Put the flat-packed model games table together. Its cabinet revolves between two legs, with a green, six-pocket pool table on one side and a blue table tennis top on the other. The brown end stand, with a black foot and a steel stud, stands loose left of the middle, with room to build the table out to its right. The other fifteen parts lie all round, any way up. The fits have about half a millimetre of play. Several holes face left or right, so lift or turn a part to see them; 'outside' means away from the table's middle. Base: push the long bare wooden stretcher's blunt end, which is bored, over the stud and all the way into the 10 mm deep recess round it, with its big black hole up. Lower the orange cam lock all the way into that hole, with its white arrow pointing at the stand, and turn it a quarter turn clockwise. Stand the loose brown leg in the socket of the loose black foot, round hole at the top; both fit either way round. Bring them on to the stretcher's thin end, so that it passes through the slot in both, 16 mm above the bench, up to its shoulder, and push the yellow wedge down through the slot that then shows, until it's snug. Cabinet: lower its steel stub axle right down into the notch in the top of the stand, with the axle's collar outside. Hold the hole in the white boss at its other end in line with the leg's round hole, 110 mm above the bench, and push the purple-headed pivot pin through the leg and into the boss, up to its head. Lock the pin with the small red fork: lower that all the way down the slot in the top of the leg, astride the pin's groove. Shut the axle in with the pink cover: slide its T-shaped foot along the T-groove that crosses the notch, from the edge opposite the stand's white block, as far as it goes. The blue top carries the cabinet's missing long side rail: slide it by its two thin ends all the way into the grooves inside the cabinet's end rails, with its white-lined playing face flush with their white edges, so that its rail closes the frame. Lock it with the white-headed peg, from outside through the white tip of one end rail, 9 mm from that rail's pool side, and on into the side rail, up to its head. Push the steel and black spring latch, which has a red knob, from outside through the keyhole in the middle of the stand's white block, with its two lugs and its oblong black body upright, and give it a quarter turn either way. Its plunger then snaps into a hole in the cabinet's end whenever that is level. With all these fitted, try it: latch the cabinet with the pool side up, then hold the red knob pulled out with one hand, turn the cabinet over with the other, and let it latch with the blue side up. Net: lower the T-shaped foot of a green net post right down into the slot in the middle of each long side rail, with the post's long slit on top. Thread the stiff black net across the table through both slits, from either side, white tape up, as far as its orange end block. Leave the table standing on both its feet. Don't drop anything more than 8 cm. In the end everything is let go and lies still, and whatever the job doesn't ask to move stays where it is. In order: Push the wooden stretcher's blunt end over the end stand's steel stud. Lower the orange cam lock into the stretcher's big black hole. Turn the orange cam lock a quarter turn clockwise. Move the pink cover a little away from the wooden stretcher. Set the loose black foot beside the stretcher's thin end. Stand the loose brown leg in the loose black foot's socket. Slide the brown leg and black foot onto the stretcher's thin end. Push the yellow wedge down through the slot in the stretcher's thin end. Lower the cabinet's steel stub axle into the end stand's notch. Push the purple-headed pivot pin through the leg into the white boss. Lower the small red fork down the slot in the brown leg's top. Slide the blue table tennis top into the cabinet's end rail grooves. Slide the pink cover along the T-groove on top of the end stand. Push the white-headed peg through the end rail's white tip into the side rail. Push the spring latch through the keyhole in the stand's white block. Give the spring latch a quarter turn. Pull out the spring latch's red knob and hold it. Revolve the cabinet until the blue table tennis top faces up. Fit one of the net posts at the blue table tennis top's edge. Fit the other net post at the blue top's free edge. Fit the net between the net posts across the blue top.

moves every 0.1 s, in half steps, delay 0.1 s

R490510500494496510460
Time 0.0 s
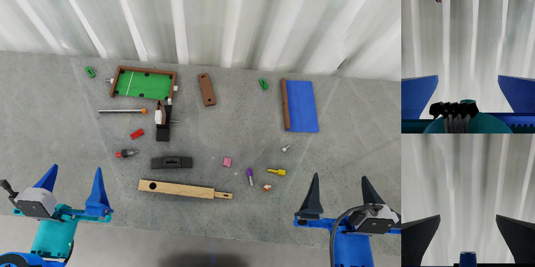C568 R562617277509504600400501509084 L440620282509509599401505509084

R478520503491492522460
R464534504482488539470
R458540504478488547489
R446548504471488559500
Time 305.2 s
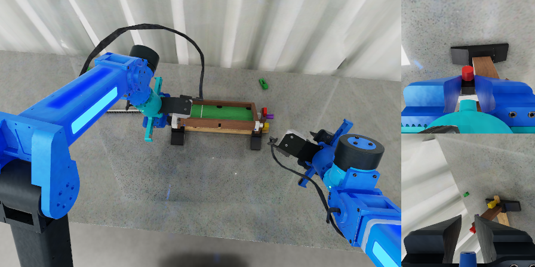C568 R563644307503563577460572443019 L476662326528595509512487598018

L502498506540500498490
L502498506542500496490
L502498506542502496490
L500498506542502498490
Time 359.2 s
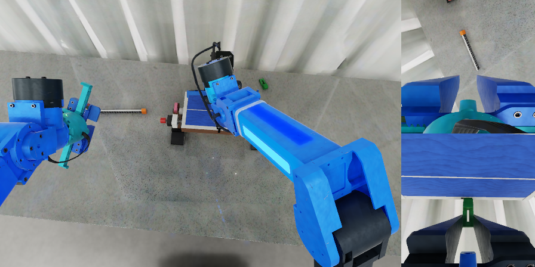C568 R512652346502573568400499504015 L439632312503584554462551423024

R508502494
R508502496
R508502496
R508502498
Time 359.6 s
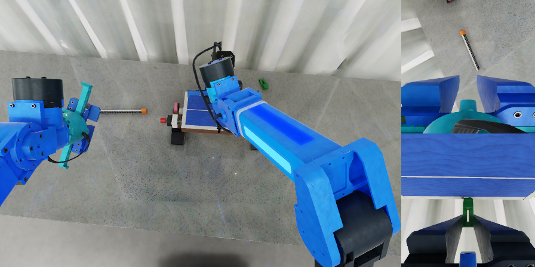C568 R512652347502573568400499504015 L439632312503584554462551423024

R506502498
R504502496
R498500498
R500500498
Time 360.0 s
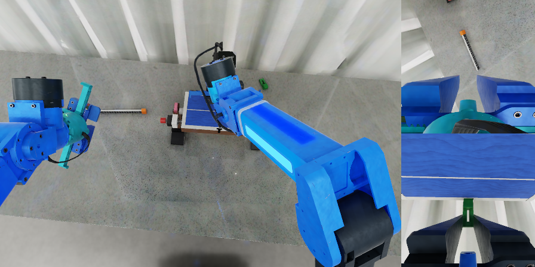C568 R513652346502574568400499504015 L439632312503584554462551423024

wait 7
R502504498
R500510498
R498516498
R498520498
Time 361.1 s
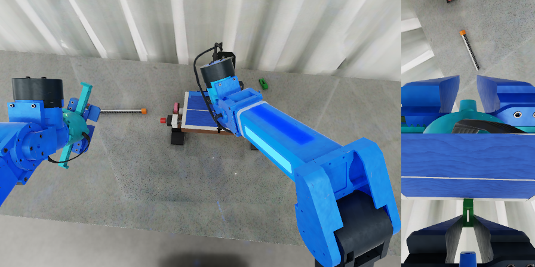C568 R513652346503573568400500504015 L439632312503584554462551423024

R498522498498502502490
R496522496
R498514498
R498510498
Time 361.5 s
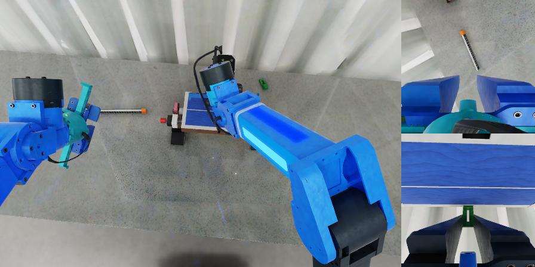C568 R513655346503573568400499506015 L439632312503584554462551423024

R498506498
R498506498
R498506498
R498506498
R498504498
R498504498
hold
R498504498
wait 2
R498502498498500500514
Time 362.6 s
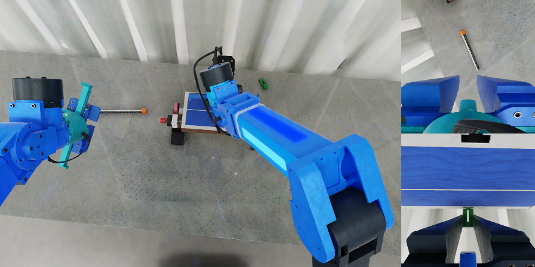C568 R513656346503573568400499506015 L439632312503584554462551423024

R498502498498500500509
R498500500500500500506
R494488506
R496488506
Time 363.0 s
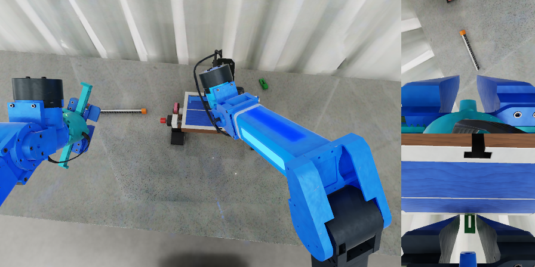C568 R513658345504575566400500506024 L439632312503584554462551423024

R496488506
R498490506
R498490506
R498492504
R500492504
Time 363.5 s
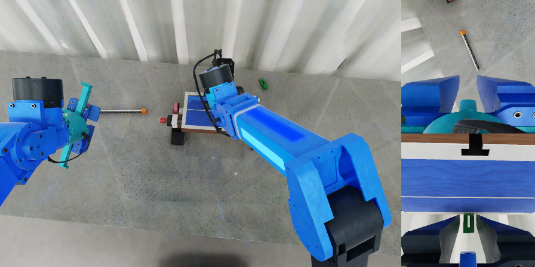C568 R513657346504575567400500506024 L439632312503584554462551423024

R500494504
R500496502
hold
hold
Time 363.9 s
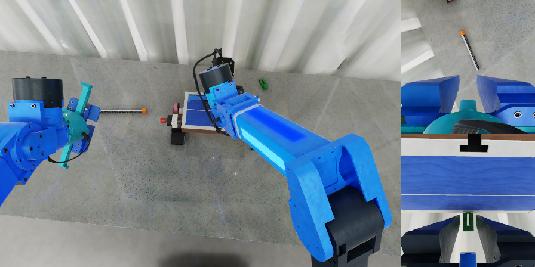C568 R513657346504574567400499506024 L439632312503584554462551423024

R499484488
R499470474
R501454488
R504450508
R530462547492496496500
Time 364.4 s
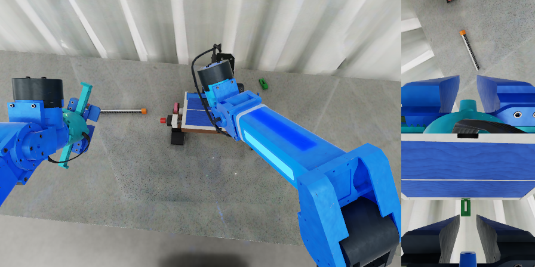C568 R511649344502573568400499505024 L439632312503584554462551423024

R553474578490490496500
R584520582484482495500
R591558568480476493500
R589578556478472493500
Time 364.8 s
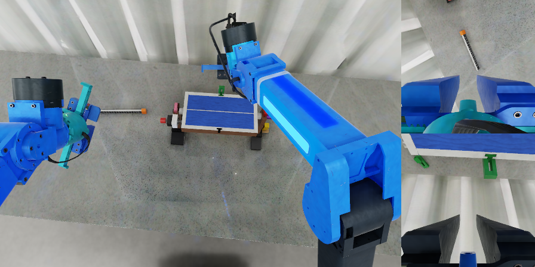C568 R522644360499575566400499499024 L439632312503584554462551423024

R586580552480472495500
R586584544480472495500
R588592538480472495500
R577602519480474495500
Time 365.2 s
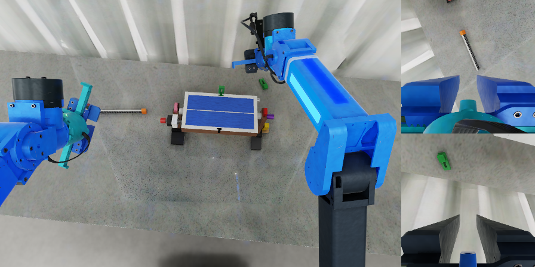C568 R543658373492582557402502483024 L439632312503584554462551423024

R568608503482476497500
R543596480486484499500
R518582463490488500500
R498558464496492500500
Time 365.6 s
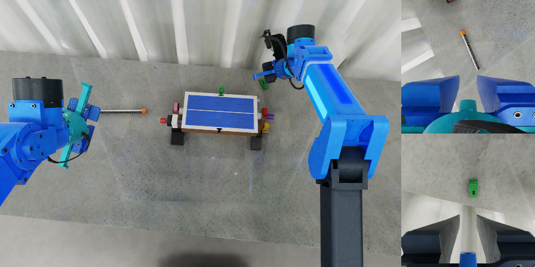C568 R554674372489587548403502475024 L439632312503584554462551423024

R493536472
R495512488
R496504496
R496502498
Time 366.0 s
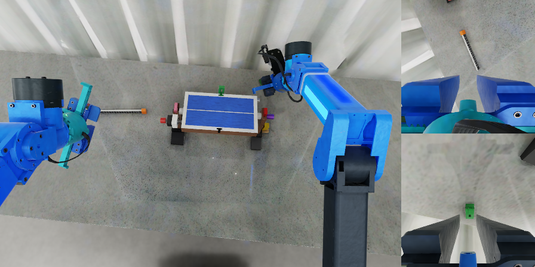C568 R554680367488587548404502473024 L439632312503584554462551423024

R496504496
R496506496
R496506496
R496504496
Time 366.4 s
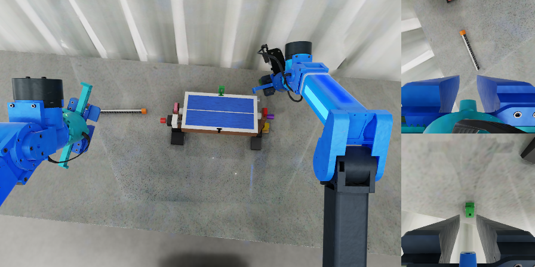C568 R554680367488587548404502472024 L439632312503584554462551423024

R498504496
R498504496
hold
hold
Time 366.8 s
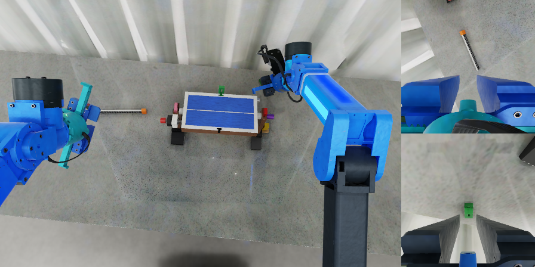C568 R553681367487587548404501472024 L439632312503584554462551423024

hold
R498508504
R496516510
R495522512
R496526506
R498522506
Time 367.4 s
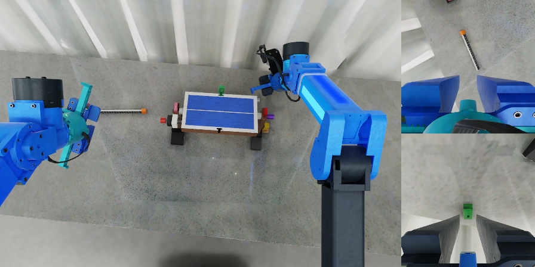C568 R552683368487587547404501471024 L439632312503584554462551423024

R500516508
R500516508
R498518508
R498518506
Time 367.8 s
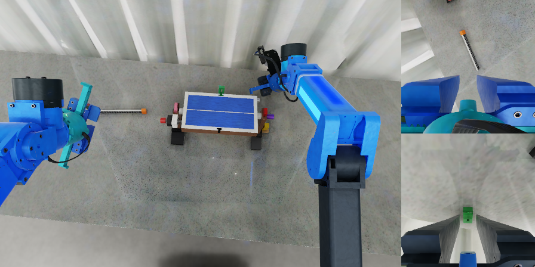C568 R552685370487587548404501471024 L439632312503584554462551423024

R500514502
R502508500
R502504502
R502504502
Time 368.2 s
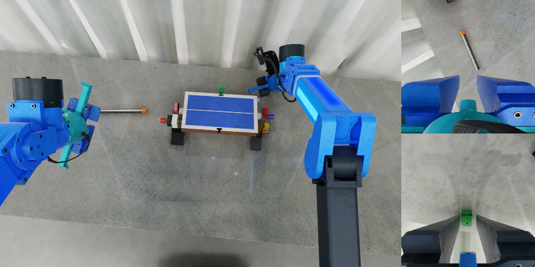C568 R552686370487587547404501471024 L439632312503584554462551423024

R504506500
R504506500
R502506500
R502504500
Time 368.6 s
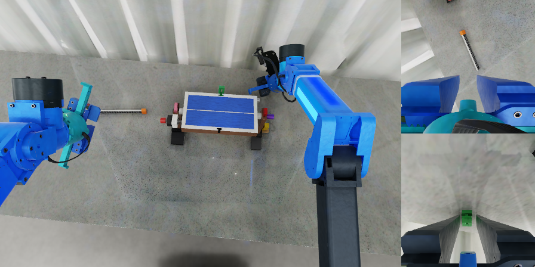C568 R552687370487587547404501471024 L439632312503584554462551423024

hold
hold
hold
R500500502502500502483
R500500500502500502483
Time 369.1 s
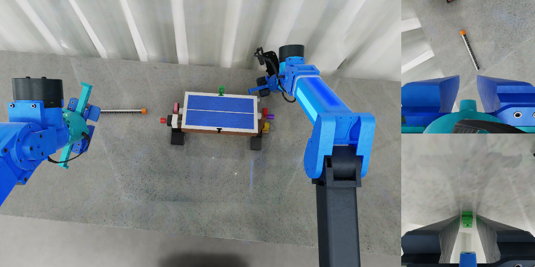C568 R552687371487587548404501472016 L439632312503584554462551423024

R500500500500500500492
R500500496498500500493
R500500496498500500493
hold
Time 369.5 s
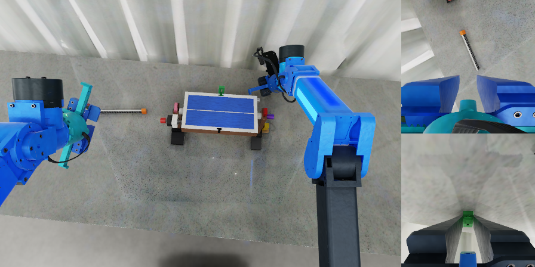C568 R552687371487587548404501472015 L439632312503584554462551423024

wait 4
R500480500 L512500501502512500500
R500458498 L526498501502524502500
R496428490500492502490 L544496500506538502500
R493406486502484502490 L554494502508548504500
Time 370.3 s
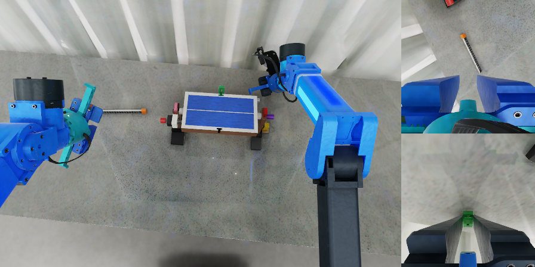C568 R552684369487588546404500471015 L441633311507584554455551427024

R478400453500458506490 L568494503512562505500
R471404421498438510490 L578494503516572505500
R464408405501428516490 L586494500518578505500
R460408402507426520490 L588492500522580507500
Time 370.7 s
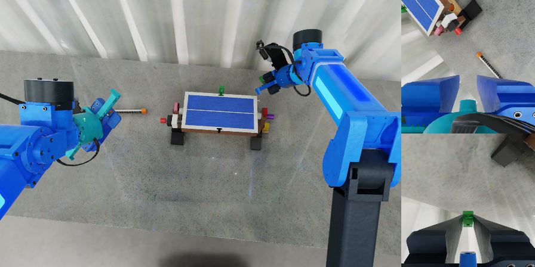C568 R548666358471587539415495448015 L453632312525580554430554453024

R455410398513426523490 L588492500526580505500
R453410398519428527490 L586488502530578505500
R455408396525432533490 L586486502534576503500
R455408396532436535490 L588484502538576500500
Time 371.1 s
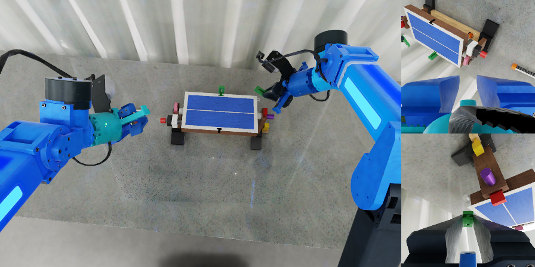C568 R541650339443578525446488417015 L468631311547574547416554498024

R457410398536444536490 L588484502540576498500
R458414402540450538490 L588484502542574498500
R462428416538460536490 L588484500546572496500
R469440427535470532490 L588484498546572494500
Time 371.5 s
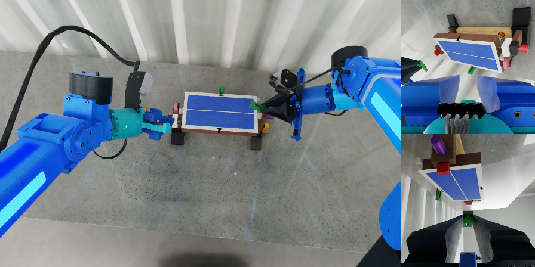C568 R533633317419556516481500402015 L485630312569564535429547552024

R478470449529480525490 L586484496548570492500
R483492467523488519490 L586484496550568490500
R491500486515494511490 L586484494551566486500
R496492498508498506490 L586484494553566484500
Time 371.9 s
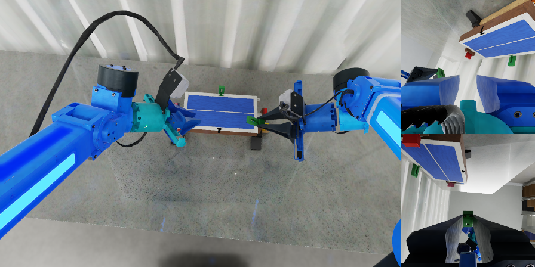C568 R530632310412545514489509401015 L499629312581554522456532584024

R498486502506498504490 L582484492551562482500
R498488500 L578484493549558480500
R498488500 L564486491543548480500
R498488502 L554488492535540482500
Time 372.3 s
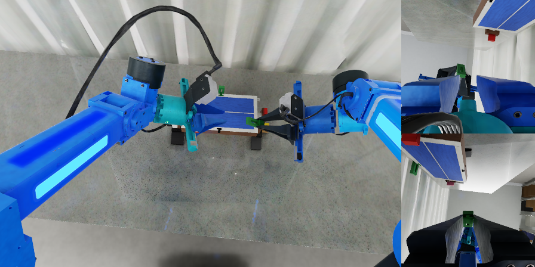C568 R530632310411544514490511401015 L513627312591541506491506599024

R500492502 L542490492527532485500
R500494500 L536492490523526487500
L522496491512518491500
L512496493504510494500
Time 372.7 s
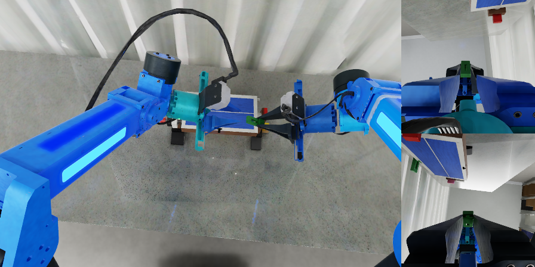C568 R530630310411543515490512401015 L521626311594534496509488599024

L504498494498506496500
L502498494498504496500
L502498494498504496500
L504498494498504496500
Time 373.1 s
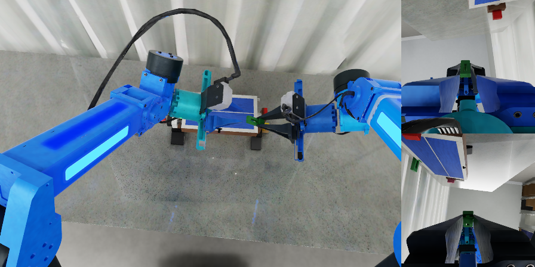C568 R530630310411543515490512401015 L521626311594534495510487599024

L502500494
hold
hold
hold
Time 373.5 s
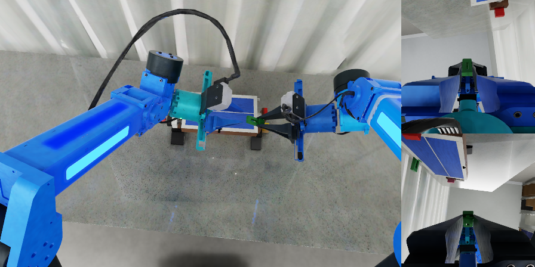C568 R530630310411543515490512401015 L521626311594532494511487599024

hold
L508504498498496502500
L514506497498494502500
L520506501500494502500
L518502505
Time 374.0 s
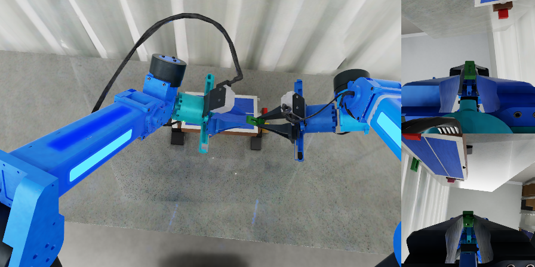C568 R530630310411543515490512401015 L523627310594533494510489599024

L516502505
L514506505
L514506505
L514506505
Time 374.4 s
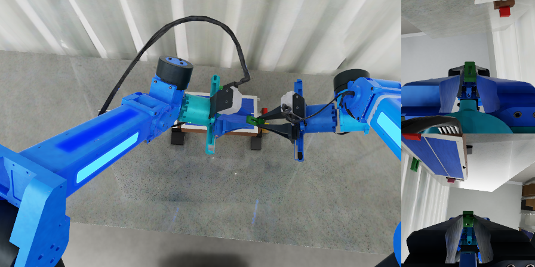C568 R530630310411543515490512401015 L526627309594533495509489599024

L512504505
L508500508
L502500508
L500498508
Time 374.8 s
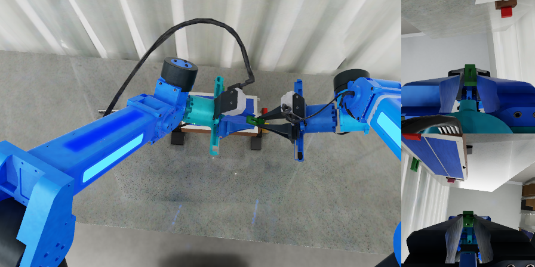C568 R530630310411543515490512401015 L528628309594533495509489599024

L500500506
L500500506
L500500504
hold
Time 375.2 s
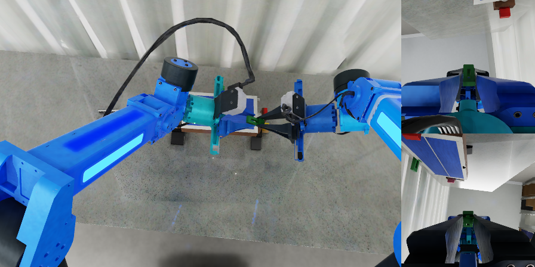C568 R530630310411543515490512401015 L528628310594533496509488599024

hold
hold
L502498500500500500484
L500498500500500500484
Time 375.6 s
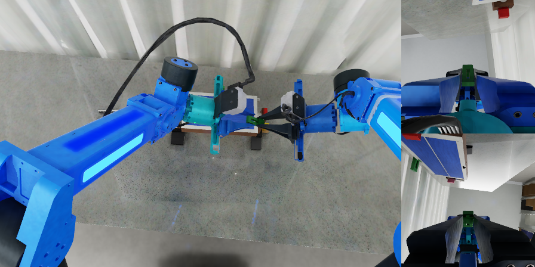C568 R530630310411543515490512401015 L528628310594533496508488599020

L500500500500500500492
L500500500500500500493
L500500500500500500493
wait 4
R500500500500500500514
R500500500500502500509
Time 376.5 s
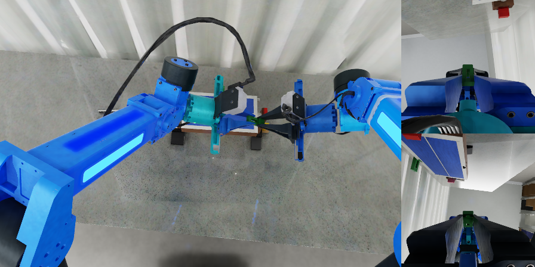C568 R530630310411543515490512401017 L528628310594533496508488599016

R500500500500500500505
hold
hold
hold
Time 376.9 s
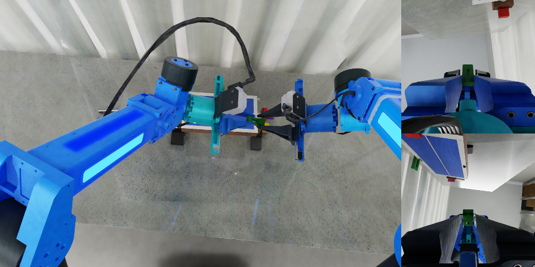C568 R530630310411543515489513401023 L528628310594533496508488599016

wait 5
R518492497 L498504502490494504490
R538482494 L494508502482488511490
R552492492503512488500 L490512504473480517490
R552506490509522476500 L488512505467476521490
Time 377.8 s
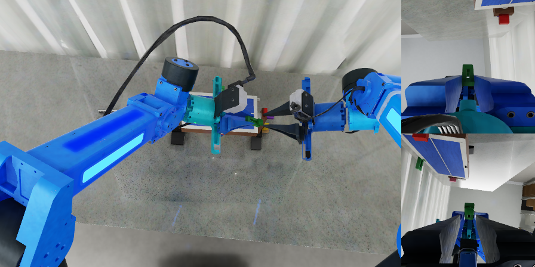C568 R535628310411543517488513402023 L527630311593537498504495600016

R558524495518538457500 L484516507459466528490
R562534503526550447500 L482522507453460532490
R571540511527556441500 L478526507452454536490
R575538515529560439500 L476528507452452538490
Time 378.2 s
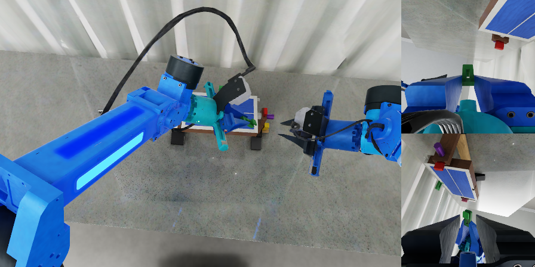C568 R546634306436563545470533410023 L524634312582556507477522595016

R573534513529558441500 L474528507454448538490
R571528513530558443500 L474528507458446538490
R563518513528550453500 L472534505460444540490
R557510512526542461500 L470536505464442542490
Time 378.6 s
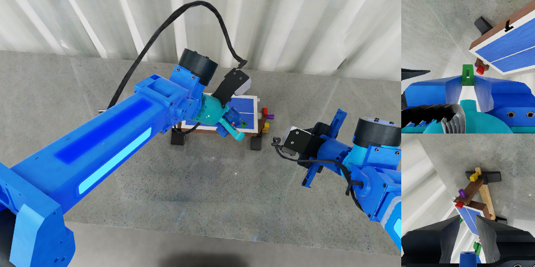C568 R555642306474570566461555426023 L521637314565575513446534577016

R546502510523534469500 L470534505468438543490
R536498508519528475500 L468534505472438545490
R522492509513518485500 L468534505480440543490
R514488507510510494500 L466532503486442541490
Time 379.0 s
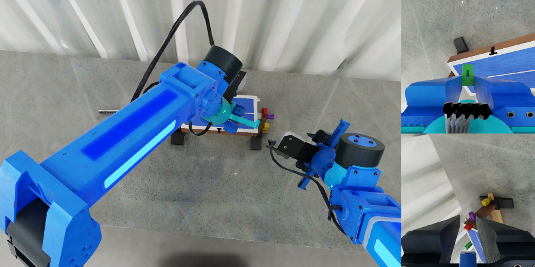C568 R562645306500566575461569439023 L517643315537591517415526546015

R506490506506506498500 L468526505492450536490
R504492504504504500500 L472522505495458530490
R504492504 L476518503499466526490
R504492504 L478514501501472522490
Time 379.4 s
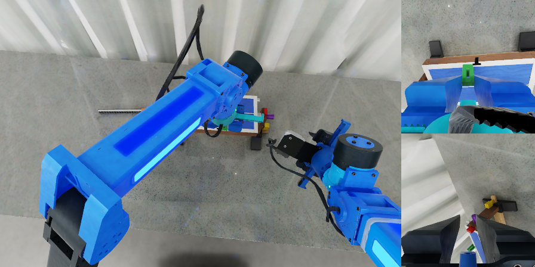C568 R563645307502565576461571441023 L513647316512597520402509518015

R504492504 L484508501501484514490
R504494502 L488504503500492508490
L492502502
L492500502
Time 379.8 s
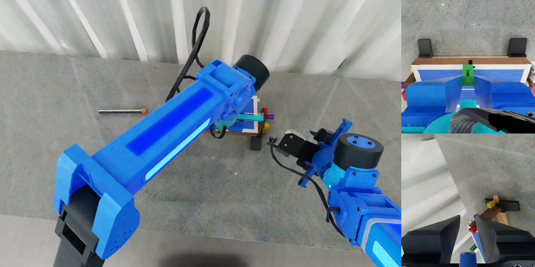C568 R563644307503564577460571442023 L511648316504598521400502509015

L492502500
L494502502
L494502500
hold
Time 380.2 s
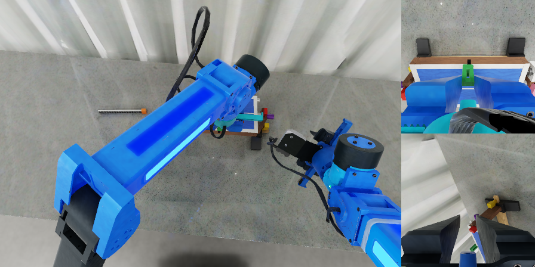C568 R563644307503564577460571443023 L511648317503598521400501509015

hold
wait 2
L500502500504502500490
L500506498508502500490
L504504500512504499490
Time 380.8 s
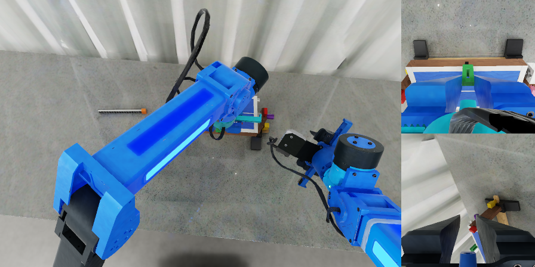C568 R563644307503564577460571443023 L509650316501598522400499508015

L508502502516504497490
L508498504512504497490
L506494506506502498490
L506494504
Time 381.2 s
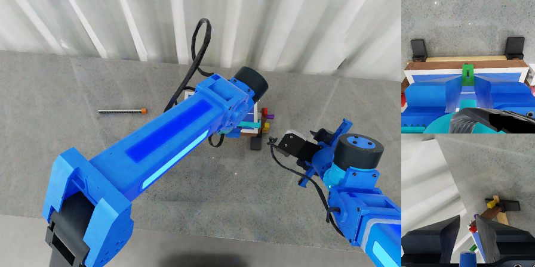C568 R563644307503564577460571443023 L510651315502596527400499510015

L504494504
L504494504
L504494502
L502496502
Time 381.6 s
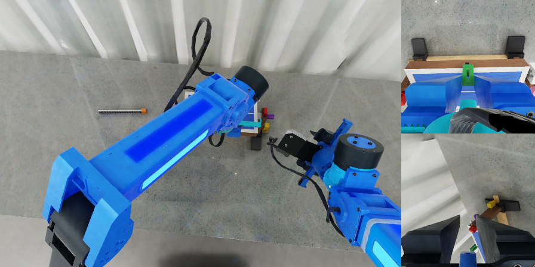C568 R563644307503564577460571443023 L510651316502596527400500510015

L502496502
L502496502
L502496502
hold
hold
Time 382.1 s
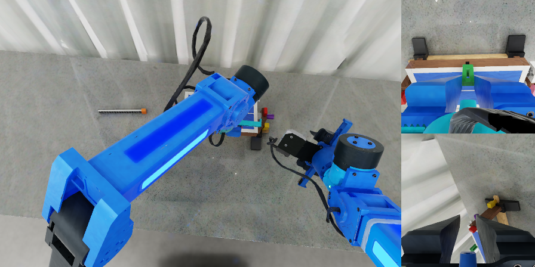C568 R563644307503564577460571443023 L510650316503596528401500510015

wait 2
L502504500
L502506500
L500508498
L500512498
L498514496
